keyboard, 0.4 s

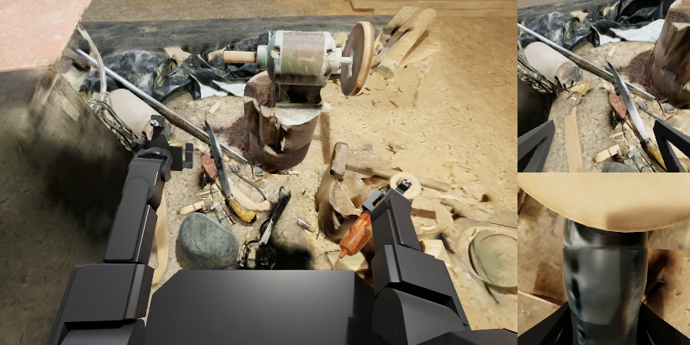R 391 716 265, 22 95 21, 69 -1 -72, 52. L -245 524 387, -8 56 82, 99 13 0, 100. Base. Camera 936, 0 87 50, 100 -1 0

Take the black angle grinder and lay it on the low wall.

R> r4 w1 x41 L> x1
